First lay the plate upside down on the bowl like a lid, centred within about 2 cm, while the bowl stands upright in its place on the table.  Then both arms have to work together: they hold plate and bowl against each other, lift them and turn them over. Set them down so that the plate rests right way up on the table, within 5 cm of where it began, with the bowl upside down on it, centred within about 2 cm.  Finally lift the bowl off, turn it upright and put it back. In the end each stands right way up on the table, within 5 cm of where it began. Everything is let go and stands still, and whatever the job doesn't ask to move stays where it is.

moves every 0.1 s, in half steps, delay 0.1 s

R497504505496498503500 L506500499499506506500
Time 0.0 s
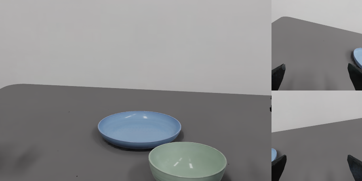C516 R571543386513514598597519485091 L423551408517522596597478488090

R493508509494498503500 L510500497500512514500
R485512518487494506493 L523498493501528532500
R479514525483494511493 L535496489501542546500
R473516534478492513482 L550496484507560562500
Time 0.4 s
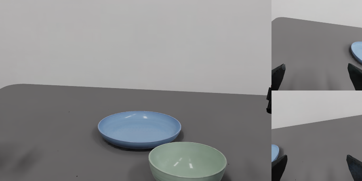C516 R568545389508521598597520487085 L425551407526526593597493475090

R466520541474490516486 L560498481512572571500
R459524551469488521479 L571498477524588577500
R454528557463488522486 L577494474534598578500
R447532562459486524479 L580494470549606572500
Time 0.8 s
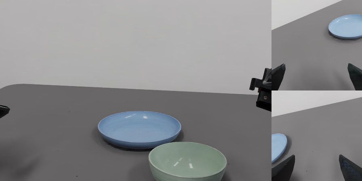C516 R561549397498541591595528489059 L437551403555536576567536435090

R441536563457484525485 L580492470560610564500
R437540566451486525479 L580490468572608548500
R435544564447486526486 L580488468578606535500
R434548562445488524485 L576488469582598520500
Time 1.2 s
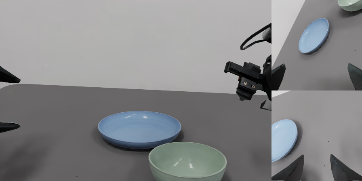C516 R550554410482563576591540489033 L451551398583536542501575434090

R434552560443490523491 L571486471582590508500
R436552558442492519495 L561488475574574495500
R439552553444492516500 L551488478567562488500
R444550545445494514500 L540490482553546486500
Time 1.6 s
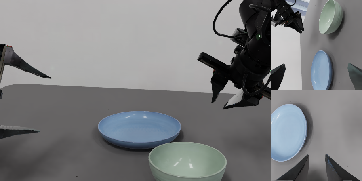C516 R538561423468581550587546481025 L463550394596525512478595479090

R449552538447496512500 L530490485540534486500
R456544531453498507500 L517492489523520489500
R461544526456498506500 L509496493511512492500
R470540517464498503500 L503500493502506498500
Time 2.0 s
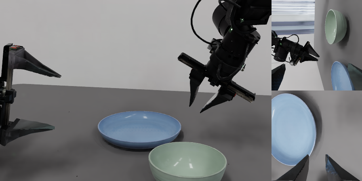C516 R529565432462588527584545471025 L467548393598518502482598501090

R477538509470500502500 L501502494
R486530502478500501500 L501502494
R492526497486500500500 L501500496
R497524494490500498500
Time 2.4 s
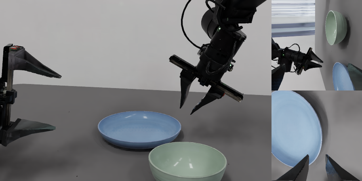C516 R526567434460590518584544467025 L467549392598518501482598502090

R497524496492500497500
R499524496492500499500
R499524496492500499500
R499524496492500499500
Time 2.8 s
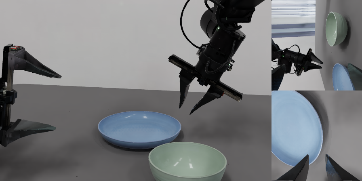C516 R526568434460590517584543466025 L467549392598518500482598501090

R501518496494500499500
R500508498
R500504500
hold
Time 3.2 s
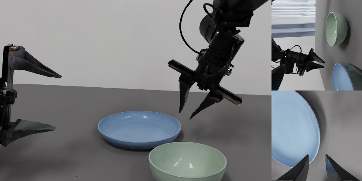C516 R526570433461591514584542465025 L467549392598518500482598501090

hold
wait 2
R498506502
R499512506
R494522513
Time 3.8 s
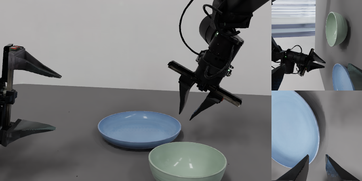C516 R526571433461591513584541465025 L467549392598518500482598501090

R491530520
R487538522
R485542520
R484538516
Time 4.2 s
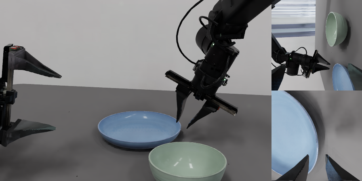C516 R524578436461591513584541465025 L467549392598518500482598501090

R484536513
R487528508502500500488
R491520505502500500488
R494510503502500500480
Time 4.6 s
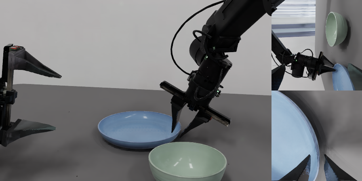C516 R522583438460591513584542465014 L467549392598518500482598501090

R498504502502500500486
hold
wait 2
R498500502
R498498502
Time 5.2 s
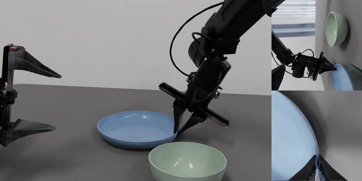C516 R521584438460591514584542465004 L467549392598518500482598501090

R498486502
R499474504
R499454504504498499497
R496438503506496501497
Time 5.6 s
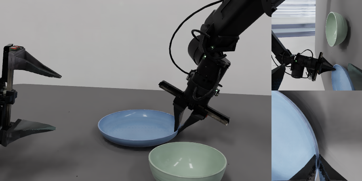C516 R522581438462591514584541465004 L467549392598518500482598501090

R494420501516486502497
R492412501527478502497
R490408499542466500497
R488408498552456498497
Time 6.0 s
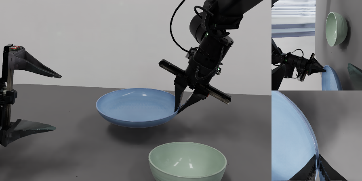C516 R521566438460589523587545480004 L467549392598518500482598501090

R485412496568448494497
R483414496577442491497
R482410488591438485497
R483402482600434479497
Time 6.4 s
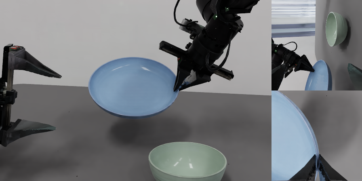C516 R520553435454577544589537528004 L467549392598518500482598501090

R485396470609436472497
R486392460615438469497
R490396445618444462497
R492398434621450458497 L502500502
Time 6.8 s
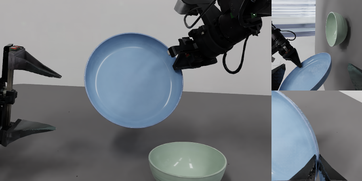C516 R519538426445550567572487568004 L467549392598518500482598501090

R497404422621460456497 L513500508500504500500
R500410415621466456497 L524498515500506500500
R503420411615476457497 L536498523502510500500
R506432406609484458497 L543498530502510500500
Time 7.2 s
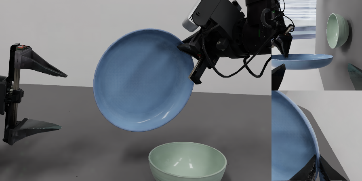C516 R520526410438515577545426550004 L471548394598517495483599500090

R509442412600492463497 L549498533502512502500
R510450416590496466497 L552498535502512502500
R510458428575500473497 L547500531502510502500
R509466438564502478497 L543502528500510502500
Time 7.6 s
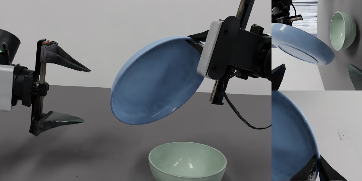C516 R521521394435488575524403505004 L481548399598517486483599502090

R508474456547502487497 L531500520500506500500
R506476469533500491497 L520502513502504500500
R503476481522500497497 L509504507
R501482490512500500497 L503500506
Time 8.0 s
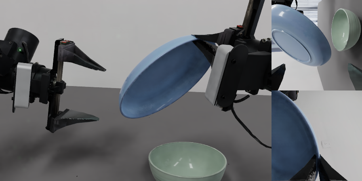C516 R522520389434478572516402486004 L485548402597517482483599502090

R501484494506502501497
R501486496
R504488497
R504486499
